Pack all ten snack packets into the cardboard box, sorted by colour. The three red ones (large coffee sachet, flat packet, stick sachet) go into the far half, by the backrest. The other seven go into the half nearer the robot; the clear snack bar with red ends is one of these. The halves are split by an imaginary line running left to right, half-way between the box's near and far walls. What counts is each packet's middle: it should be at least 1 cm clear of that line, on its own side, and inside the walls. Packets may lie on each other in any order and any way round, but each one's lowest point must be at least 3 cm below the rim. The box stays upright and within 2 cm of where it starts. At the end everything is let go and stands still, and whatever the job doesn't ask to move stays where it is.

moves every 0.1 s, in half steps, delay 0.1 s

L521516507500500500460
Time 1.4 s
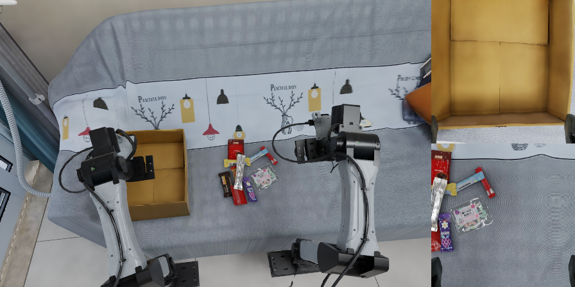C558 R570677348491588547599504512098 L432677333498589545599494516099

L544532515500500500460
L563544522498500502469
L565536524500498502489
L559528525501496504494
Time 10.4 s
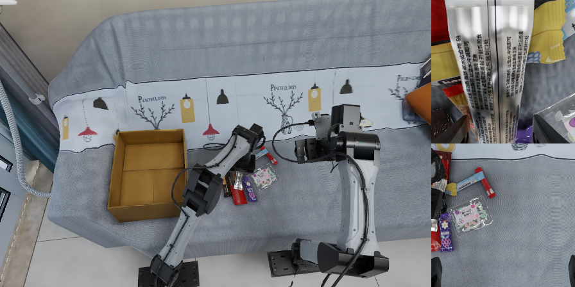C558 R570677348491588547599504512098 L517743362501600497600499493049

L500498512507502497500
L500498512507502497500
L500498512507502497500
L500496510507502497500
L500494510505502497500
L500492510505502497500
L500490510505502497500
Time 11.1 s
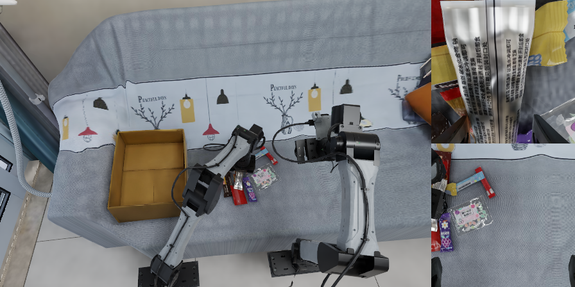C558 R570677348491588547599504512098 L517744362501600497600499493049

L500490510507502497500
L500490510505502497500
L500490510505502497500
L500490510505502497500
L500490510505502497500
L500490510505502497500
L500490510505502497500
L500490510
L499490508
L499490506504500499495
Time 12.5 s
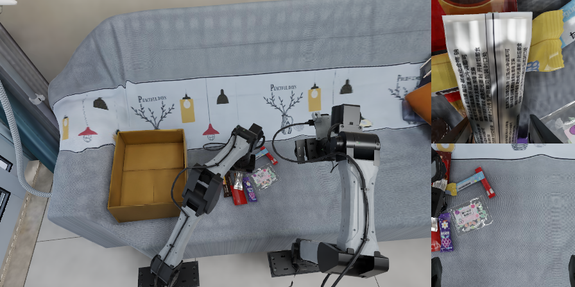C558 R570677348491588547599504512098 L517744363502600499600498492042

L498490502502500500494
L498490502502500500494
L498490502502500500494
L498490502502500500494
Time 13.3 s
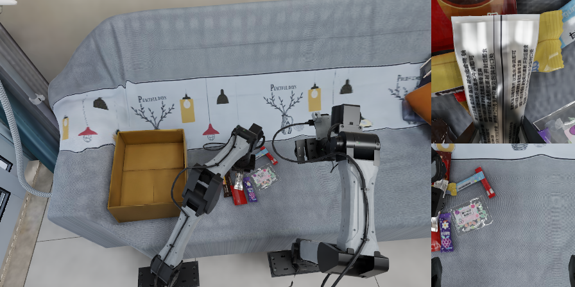C558 R570677348491588547599504512098 L517744364502600499600498492027

L500490500502500500495
L500490500502500498507
L500492500
L500492500
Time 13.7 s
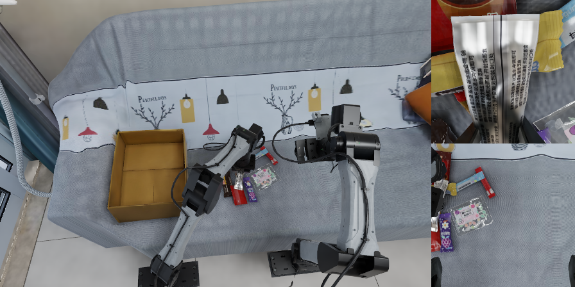C558 R570677348491588547599504512098 L517744364502600499600498492027

L500492500
L500492500
L500492500
L500492500
L500492500
L500492502
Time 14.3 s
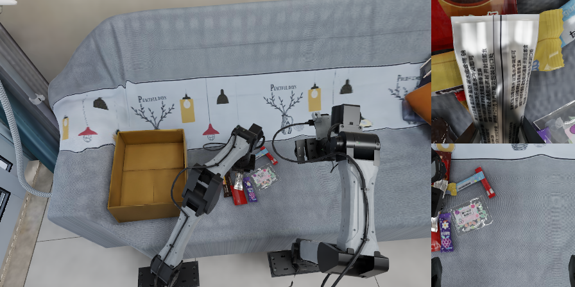C558 R570677348491588547599504512098 L517744363502600499600498492027

L500492502
L500492502
L500492502
L500492502
L500492500
L502494500
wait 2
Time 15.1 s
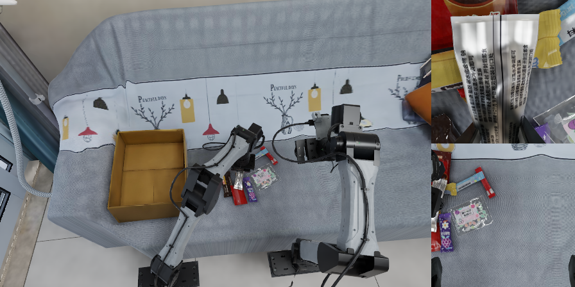C558 R570677348491588547599504512098 L517743363503600499600497492027

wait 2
L500470500502500498500
L498438500505500497500
L482394497509498495500
L469358493511496494500
L442354485511494496500
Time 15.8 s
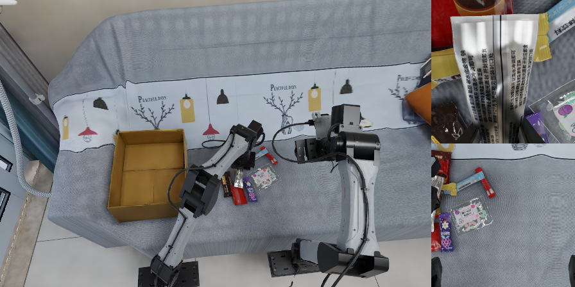C558 R570677348491588547599504512098 L517736364505600503600495492027

L424368480507492497500
L415410473502494502500
L412448467495496507500
L413478463490498511500
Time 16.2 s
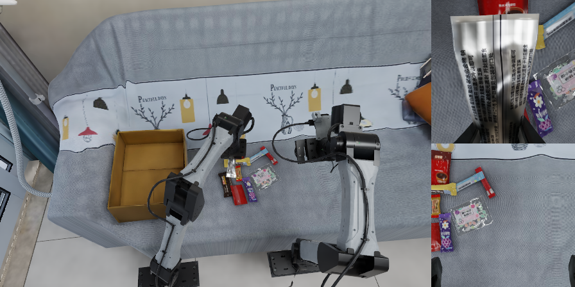C558 R570677348491588547599504512098 L507713364510599513599490496027

L414486467490498511500
L413486471490498511500
L411484472493496509500
L409486472492496511500
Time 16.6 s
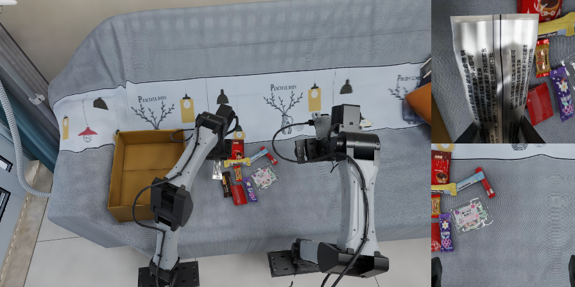C558 R570677348491588547599504512098 L494709360508599511600492500027

L407490470490498511500
L407494470492498513500
L407498470490498513500
L405500470490498515500
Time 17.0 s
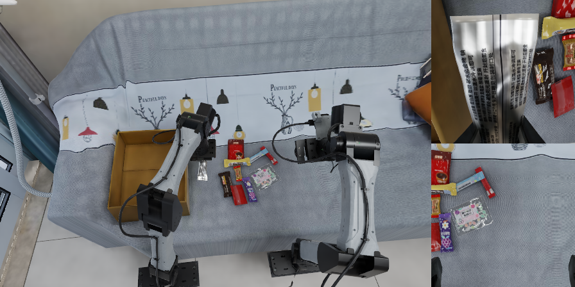C558 R570677348491588547599504512098 L480706357506599510600494504027

L407502472492498513500
L405506470490498515500
L405506470490500515500
L407506472492500515500
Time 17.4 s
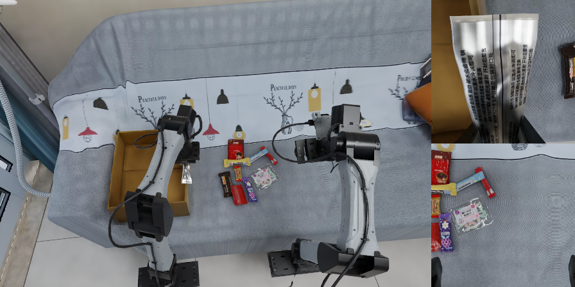C558 R570677348491588547599504512098 L466705354502600509600497508027

L407510470490500515500
L409512470488500512500
L409514474488500512500
L409518472486500512500
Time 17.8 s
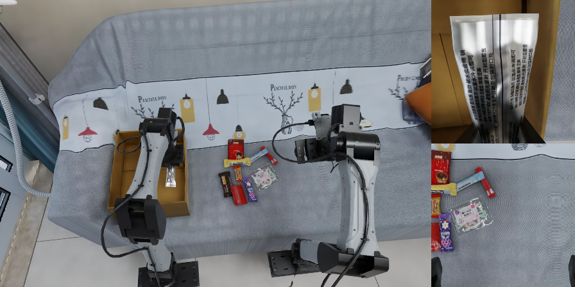C558 R570677348491588547599504512098 L451706351498600506599501511027

L411520472484500512500
L413524473482500511500
L413528473482500509500
L415540471480502509500
